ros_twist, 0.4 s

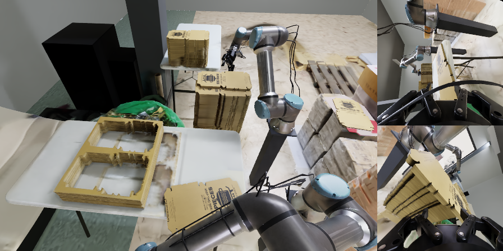R 374 -698 163, 30 87 -38, 58 15 80, 87. L 546 485 70, -30 -91 -27, 8 26 -96, 66. Camera 519 698 948, 7 -70 -71, -100 -10 0

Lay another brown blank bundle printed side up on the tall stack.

right_twist: {linear: {x: 0.041, y: 0.045, z: -0.017}, angular: {x: -0.41, y: 1.36, z: -0.13}}
right_gripper: {position: 0.088}
left_twist: {linear: {x: 0.000, y: 0.000, z: 0.000}, angular: {x: 0.00, y: 0.00, z: 0.00}}
left_gripper: {position: 0.066}
